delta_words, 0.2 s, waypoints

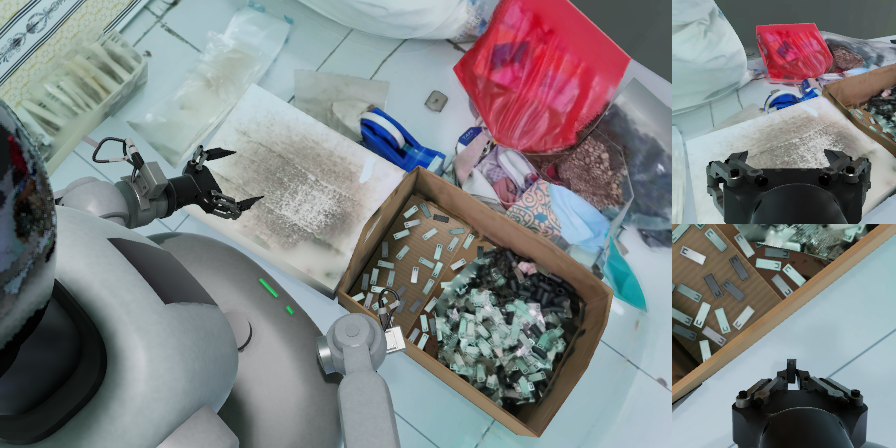R 48 1340 107, 6 100 2, 28 1 -96, 11. L -156 1123 407, 67 61 42, 53 1 -85, 97. Camera 1355, 0 96 27, 100 0 0

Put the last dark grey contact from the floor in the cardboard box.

R right 3 up 2 near 1 tipaway 0 close 11
